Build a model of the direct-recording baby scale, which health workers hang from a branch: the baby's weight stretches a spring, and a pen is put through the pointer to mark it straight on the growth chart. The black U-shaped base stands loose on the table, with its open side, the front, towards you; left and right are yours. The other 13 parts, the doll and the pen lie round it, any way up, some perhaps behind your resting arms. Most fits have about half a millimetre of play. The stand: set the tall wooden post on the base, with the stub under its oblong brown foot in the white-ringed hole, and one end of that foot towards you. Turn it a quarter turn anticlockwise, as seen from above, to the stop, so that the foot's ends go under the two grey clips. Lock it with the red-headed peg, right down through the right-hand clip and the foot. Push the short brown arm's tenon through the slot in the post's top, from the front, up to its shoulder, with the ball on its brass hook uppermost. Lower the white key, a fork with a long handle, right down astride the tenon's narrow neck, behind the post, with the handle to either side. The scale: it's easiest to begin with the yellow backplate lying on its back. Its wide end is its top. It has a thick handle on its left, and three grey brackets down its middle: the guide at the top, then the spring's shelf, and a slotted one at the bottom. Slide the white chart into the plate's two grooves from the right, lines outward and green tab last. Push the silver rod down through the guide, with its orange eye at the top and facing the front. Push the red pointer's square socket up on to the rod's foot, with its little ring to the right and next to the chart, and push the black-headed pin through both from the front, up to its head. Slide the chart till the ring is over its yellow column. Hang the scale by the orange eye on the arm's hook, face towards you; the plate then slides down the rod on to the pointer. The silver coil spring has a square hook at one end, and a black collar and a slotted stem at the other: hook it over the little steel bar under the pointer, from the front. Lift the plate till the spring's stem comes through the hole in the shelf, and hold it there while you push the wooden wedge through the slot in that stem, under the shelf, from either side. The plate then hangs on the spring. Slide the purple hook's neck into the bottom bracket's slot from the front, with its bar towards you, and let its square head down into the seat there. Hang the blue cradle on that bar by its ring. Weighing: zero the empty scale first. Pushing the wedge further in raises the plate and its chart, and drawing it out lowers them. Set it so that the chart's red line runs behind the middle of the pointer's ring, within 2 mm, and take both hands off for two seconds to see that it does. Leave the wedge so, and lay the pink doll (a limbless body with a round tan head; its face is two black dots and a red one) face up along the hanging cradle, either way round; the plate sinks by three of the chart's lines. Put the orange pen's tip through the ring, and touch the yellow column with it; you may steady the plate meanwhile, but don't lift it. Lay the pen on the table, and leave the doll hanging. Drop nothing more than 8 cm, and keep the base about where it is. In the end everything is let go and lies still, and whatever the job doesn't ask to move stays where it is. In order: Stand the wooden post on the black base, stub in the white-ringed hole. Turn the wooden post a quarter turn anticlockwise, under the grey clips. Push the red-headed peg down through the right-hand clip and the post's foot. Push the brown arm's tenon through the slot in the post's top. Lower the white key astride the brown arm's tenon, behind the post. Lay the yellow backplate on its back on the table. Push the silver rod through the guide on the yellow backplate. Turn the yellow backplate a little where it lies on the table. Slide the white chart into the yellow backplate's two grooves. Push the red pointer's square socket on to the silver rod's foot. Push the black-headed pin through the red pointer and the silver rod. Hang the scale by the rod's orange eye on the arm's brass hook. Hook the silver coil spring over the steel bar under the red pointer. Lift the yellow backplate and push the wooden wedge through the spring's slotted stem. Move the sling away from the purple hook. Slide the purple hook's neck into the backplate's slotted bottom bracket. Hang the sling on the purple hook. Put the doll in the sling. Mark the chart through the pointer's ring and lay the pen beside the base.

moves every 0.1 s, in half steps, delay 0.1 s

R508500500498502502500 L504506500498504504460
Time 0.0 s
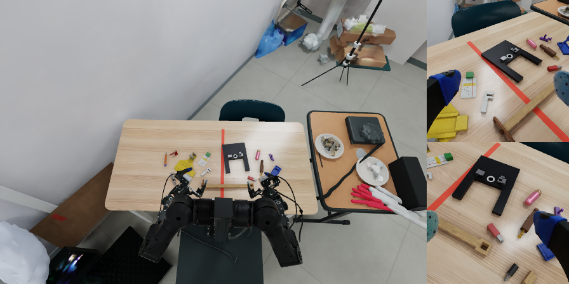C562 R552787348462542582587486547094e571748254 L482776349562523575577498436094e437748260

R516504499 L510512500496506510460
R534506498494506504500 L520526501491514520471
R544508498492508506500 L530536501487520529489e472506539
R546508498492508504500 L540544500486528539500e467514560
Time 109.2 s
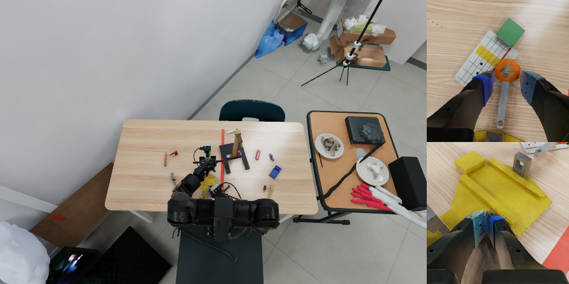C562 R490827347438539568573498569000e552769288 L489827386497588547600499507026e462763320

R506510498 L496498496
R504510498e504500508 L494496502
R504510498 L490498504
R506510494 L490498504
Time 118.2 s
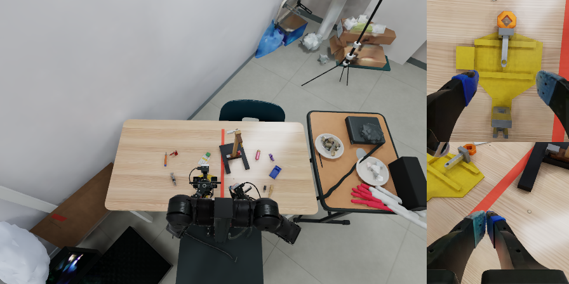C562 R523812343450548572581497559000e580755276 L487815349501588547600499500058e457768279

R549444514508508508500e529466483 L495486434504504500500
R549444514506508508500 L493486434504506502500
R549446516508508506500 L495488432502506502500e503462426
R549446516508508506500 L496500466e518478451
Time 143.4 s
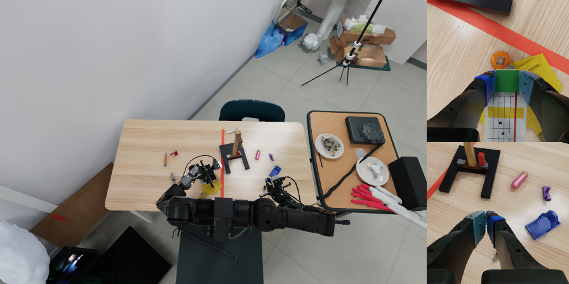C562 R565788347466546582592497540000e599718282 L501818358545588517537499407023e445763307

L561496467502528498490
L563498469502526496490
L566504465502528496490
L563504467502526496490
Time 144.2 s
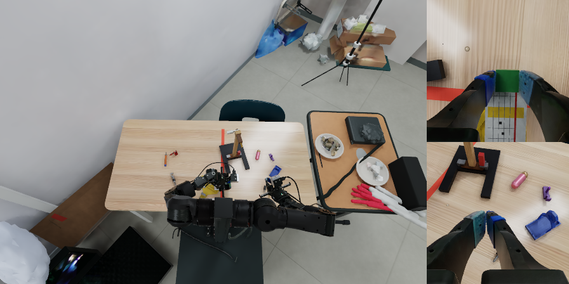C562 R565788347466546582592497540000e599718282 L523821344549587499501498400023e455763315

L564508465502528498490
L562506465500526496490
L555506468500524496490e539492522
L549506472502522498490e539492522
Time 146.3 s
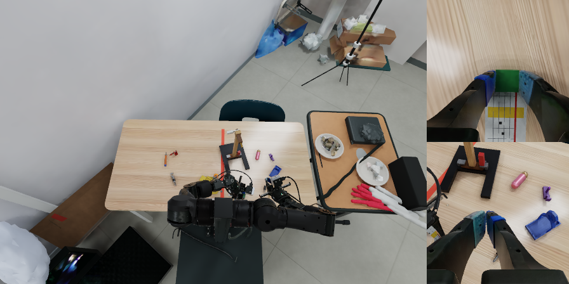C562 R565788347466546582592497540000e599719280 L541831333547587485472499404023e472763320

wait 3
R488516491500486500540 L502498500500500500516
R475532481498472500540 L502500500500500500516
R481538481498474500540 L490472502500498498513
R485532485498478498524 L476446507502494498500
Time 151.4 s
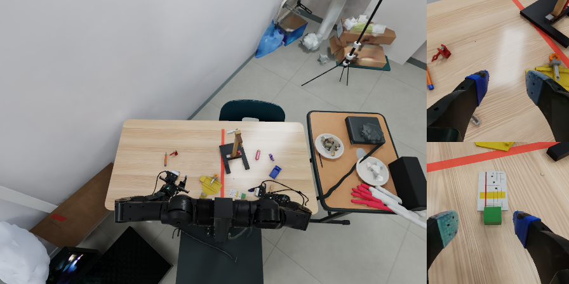C562 R543819332417549526529497596054e588748291 L459790353541549577589499454037e414720293

R496512504500498500483
R494526508500494500483
R492520504500496500491
R494518502
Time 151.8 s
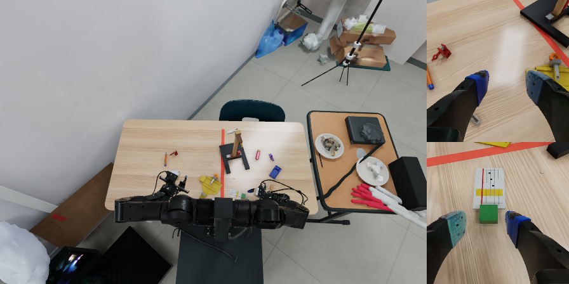C562 R542822333417549525527497596038e586750292 L458790353541549577589499454037e414720293

R492520500498498500500
R490522500
R494512502
R496512500
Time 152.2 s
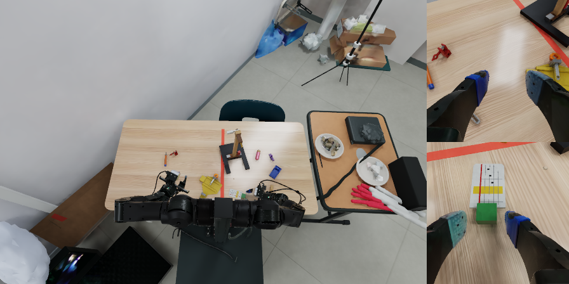C562 R542825334417549525527497596038e584753294 L458790353541549577589499454037e414720293

R492512500
R490514498
R490514500
R492514500
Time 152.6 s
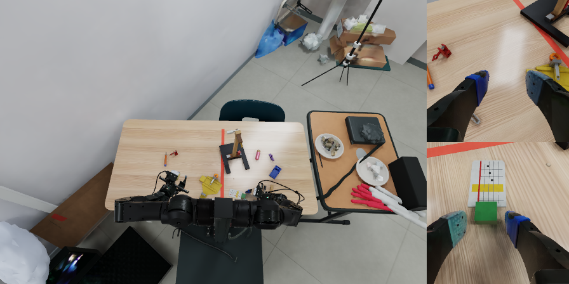C562 R540828334416549525527498596038e582754295 L458790353541549577589499454037e414720293

R494508500500498500462
R498502498500498500462
R498500498500498500478
R498500498500498500478
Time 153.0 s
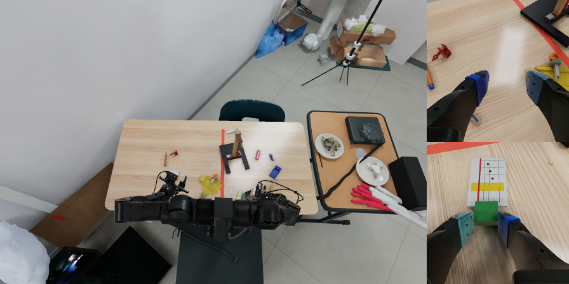C562 R540828334416549524527498596023e581755296 L458790353541549577589499454037e414720293

R496500498500498500478
hold
hold
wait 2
R494476498500504500490 L517520485504502498517
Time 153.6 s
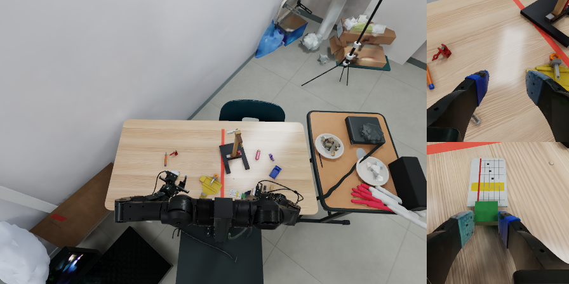C562 R540828334416549524526497597023e582754295 L458790353541549577589499454037e414722292

R488452499500508500490 L535538470506504498517
R486442499500508504490 L540548462502502496509
R470466499502514504490 L538546464504502496500
R460490498502522502490 L540548464506504496500
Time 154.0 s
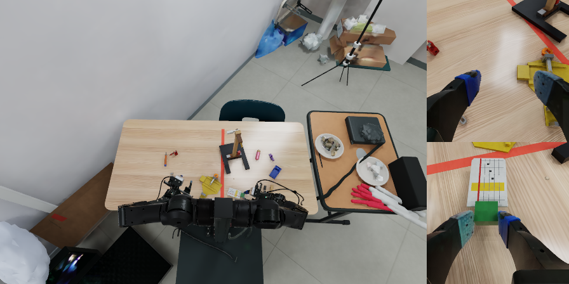C562 R536821333419550531534497594023e586750289 L466799347544544579587500451053e416732288

R458500492500524502490 L540548464504504496500
R458500496500524502490 L539546466504502496500
R456502498500526502490 L541546466506502496500
R458500496500524504490 L541546466504504496500
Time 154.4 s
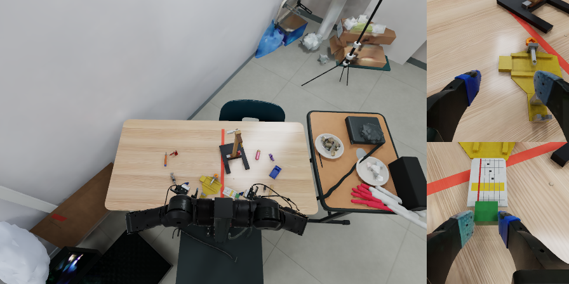C562 R528822332425550542547497588023e585752285 L473807340546540579586500449053e421742284

R476504497500514502490 L535540470504504498500
R494508502 L529532481
R502510506 L525526485504502498500
R504510506 L521518487506502498500
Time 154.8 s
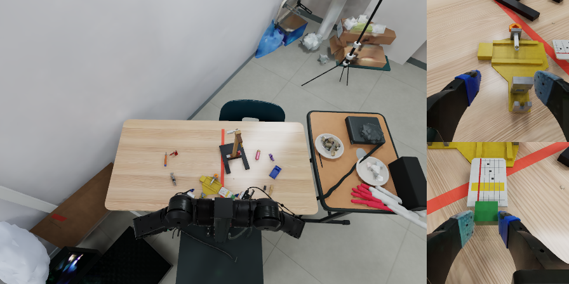C562 R525823330427550546552498585023e583754283 L479814335548538579585500448053e426749281

R502506506 L518516489
R502504506 L516512491
R500504506 L514508495502502498500
R500502504 L512504499
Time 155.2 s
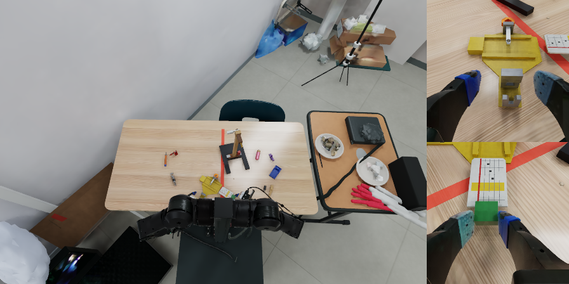C562 R525825331427550547553497585023e582755283 L481817333549538579585500448053e428752280

R498504506 L508500502
R494506508 L506498502
R492508510 L506498502
R492508508 L506498502
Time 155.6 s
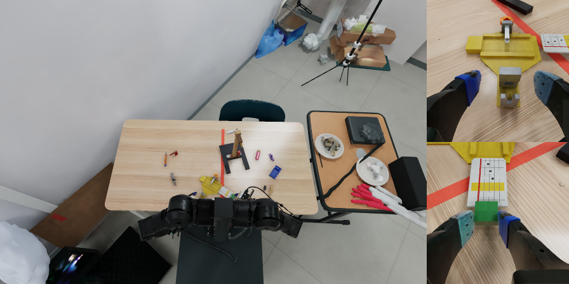C562 R524826333427550547553497585023e581756283 L481818333549537579585500448053e429752280

R498504504 L506496502
L504498502
hold
hold
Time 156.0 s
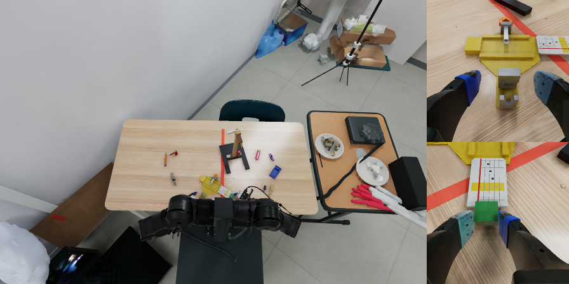C562 R523826333427550548553497585023e580756284 L482817333549537579585500447053e429753280

hold
hold
L506512506502500498487
L510520510502500498487
L510522510500500500492
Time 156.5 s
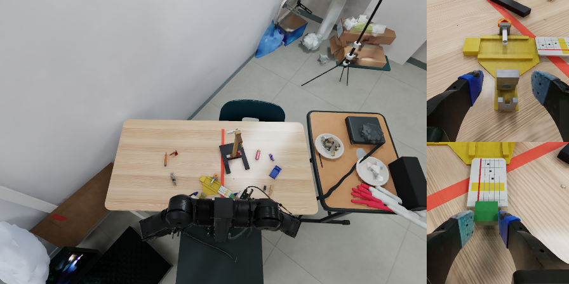C562 R523826333427549547553497585023e580756284 L484819334550535579585499447042e431754281

L504514506
L502512506
L502514506
L502514506
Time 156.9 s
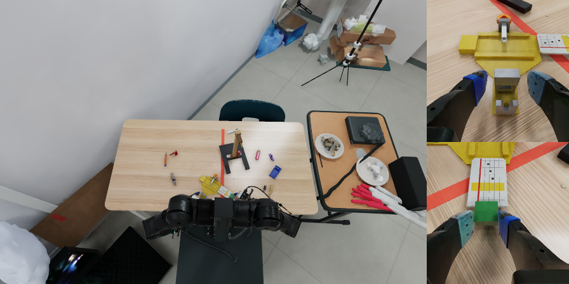C562 R523826333427549547553497585023e580756284 L484822335550536579585499447041e433757281

L502512506
L502514506
L502512506
L500506502500500500460
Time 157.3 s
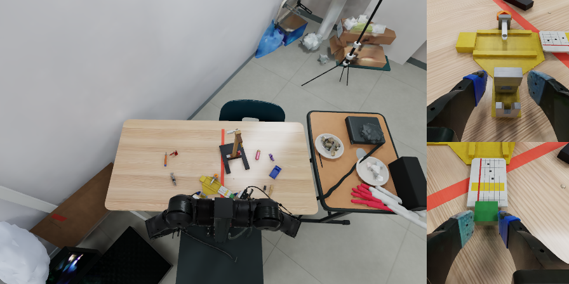C562 R523826333427549547553497585023e580756284 L485825336550536579585499447041e435758282

L500502500500500500460
L500500500500500500475
L500500500500500500475
L500500500500500500475
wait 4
R498504502
R496506504500498502490
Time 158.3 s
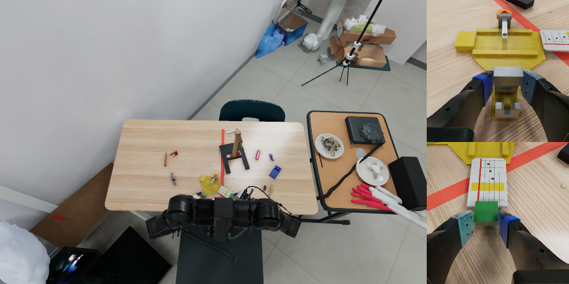C562 R524826333427550548553497585023e580757284 L485825336550535579585499447026e435759282

R492506504498496502490
R492508502
R494506500
R498504496
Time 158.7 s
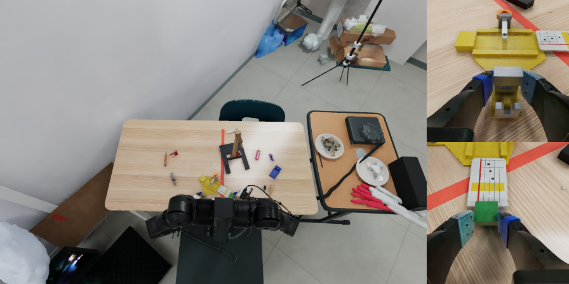C562 R523827334426549546552498585023e579757285 L485825336550535579585499447026e435759282

R498502496
R498502496
R498502496
R498502496
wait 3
R494500500500498500508
R490498504
R490496504
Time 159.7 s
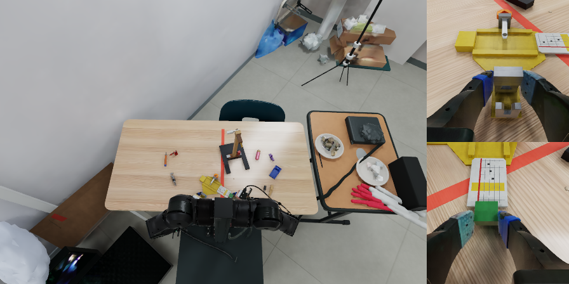C562 R522827334426549545551498586023e578758286 L485825336550535579585499447026e435759282

R490498506
R486498509
R490498508
R490498506
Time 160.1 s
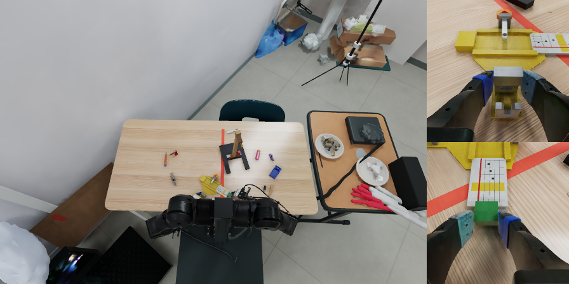C562 R520827335426549545551498586023e578758286 L485825336550535579585499447026e435759282

R488498509
R490498506
R490498506
R488498507
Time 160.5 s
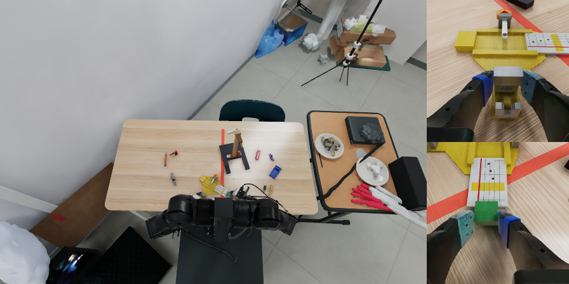C562 R518827336426550545551498586023e577759287 L485825336550535579585499447026e435759282

R490498506
R490500506
R486498509
R488498507
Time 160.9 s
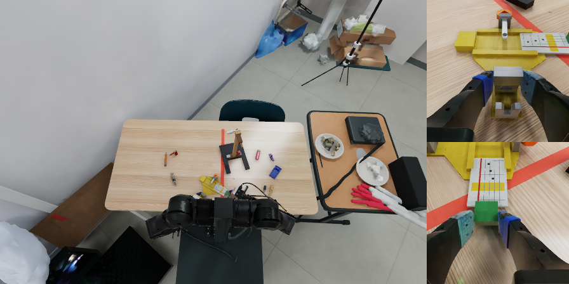C562 R516827338426549545551498586023e576760287 L485825336550535579585499447026e435759282

R496498502
hold
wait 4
R496498504
R490498506
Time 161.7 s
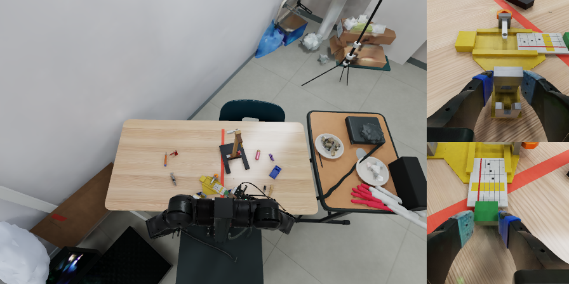C562 R516827338426550545551498586023e575760288 L485825336550535579585499447026e435759282

R488498507
R488498507
R486500509
R488500507
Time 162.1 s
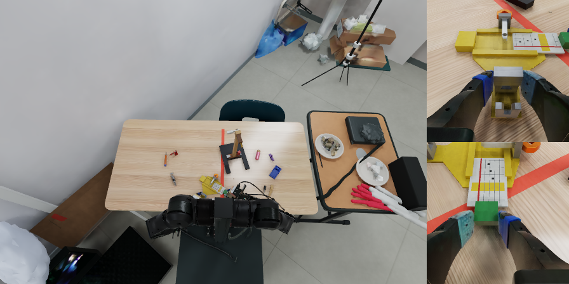C562 R513827339426550545551498586023e574761288 L485825336550535579585499447026e435759282

R488498507
R488498507
R488498507
R488498507
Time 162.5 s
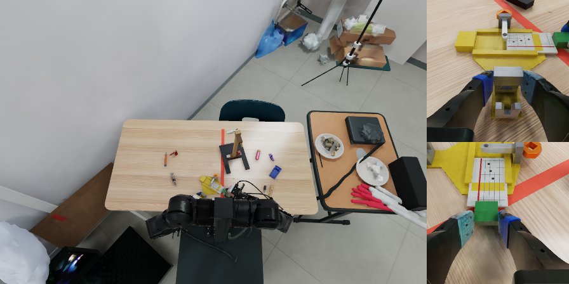C562 R512827341426550545551498586023e573762289 L485825336550535579585499447026e435759282

R486498509
R488498507
R488498507
R486498507
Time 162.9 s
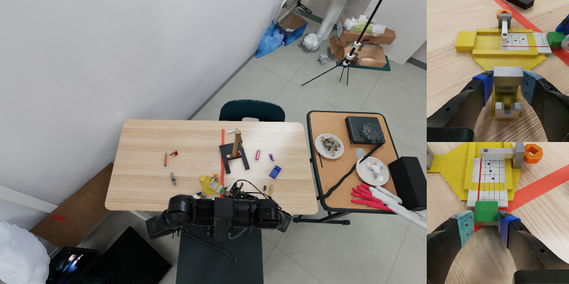C562 R510827342426550545551498586023e572762290 L485825336550535579585499447026e435759282

R486498507
R486498507
R486498509
R488498507
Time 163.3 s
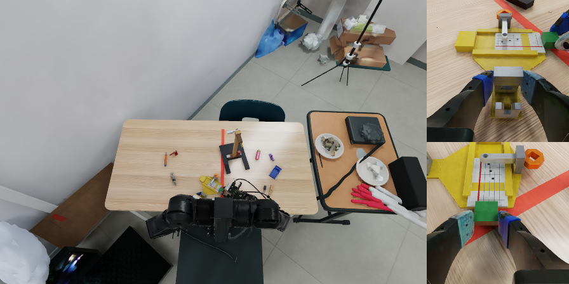C562 R508827343426550545551498586023e571763291 L485825336550535579585499447026e435759282

R492498502
R496498502
hold
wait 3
R498500500502500502516 L500500500500500500516
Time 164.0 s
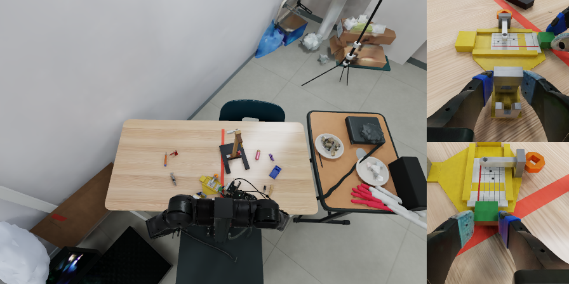C562 R507827343426550545551498586023e570763291 L485825336550535579585499447026e435759282

R498500500502500500516 L500500500500500500516
R502502500500500498510 L500500500500500500514
R504502500
hold
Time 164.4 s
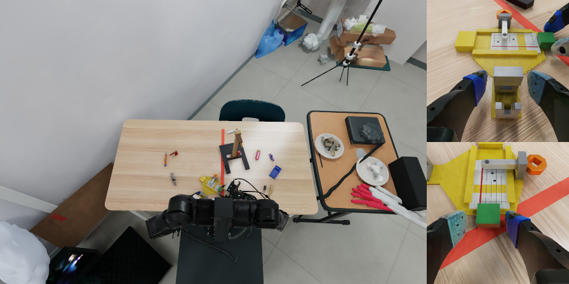C562 R507827343425549545551498586039e572762290 L485825336550535579585499447041e433757282

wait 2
R516464491 L482464493498494500500
R531428481 L465428486496490500500
R523446487 L456440510492480498507
R506480498 L464466546490474498507
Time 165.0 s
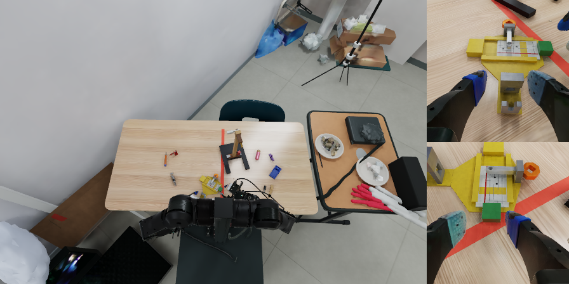C562 R511819340425549544550497587039e576759288 L480816335545538581588498453044e429753281

L472480551494476498500
L466482554494476500500
L461484558490472500500
L466480556494476500500
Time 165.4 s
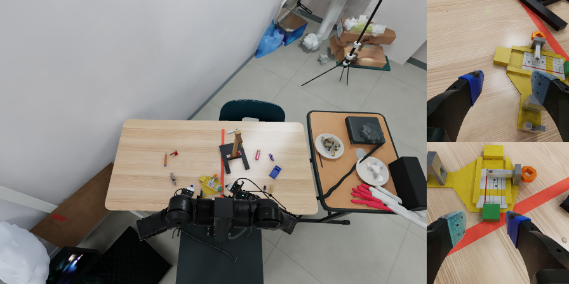C562 R510818340425549544550497587039e578758287 L474813346529544585595494471048e427751281

L468480553494476500500
L463484558490472500500
L466480556494476500500
L466484556494476500500e514516503
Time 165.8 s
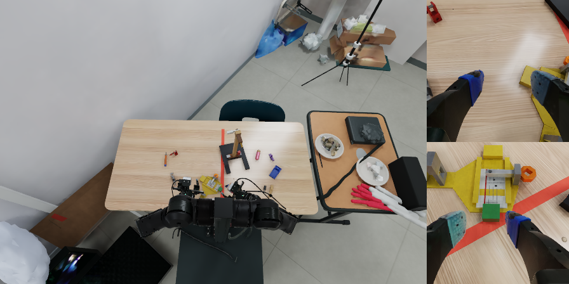C562 R510818341425549545550498587039e578758287 L467810357513549586599494488048e428752284

L463492558490472500500e520524505
L468490551494476500500
L468494553494476500500
L463502558490470498500
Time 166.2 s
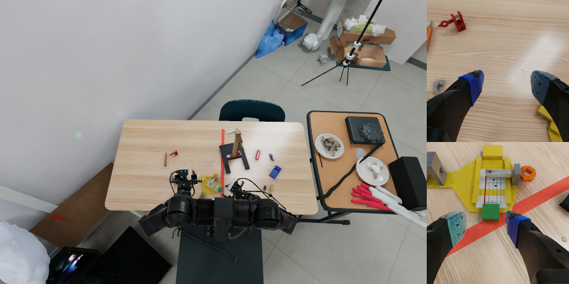C562 R510818341425549545550498586039e578758287 L461809367498555584600494506048e431756286

L466500552494474498500
L466504552492476500500e535528524
L460514554488472501500e544532534
L464508550492472498500
